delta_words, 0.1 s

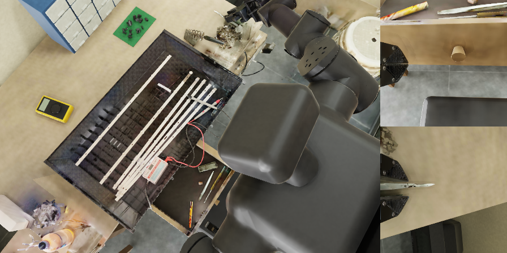R 177 1152 820, -45 80 39, 66 0 75, 23. L 77 1264 -114, -48 82 32, 67 58 -46, 0. Camera 1173, 0 97 24, 100 0 0

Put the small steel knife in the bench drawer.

R right 3 down 4 near 3 tipnear 1 close 1 L right 0 tipaway 0
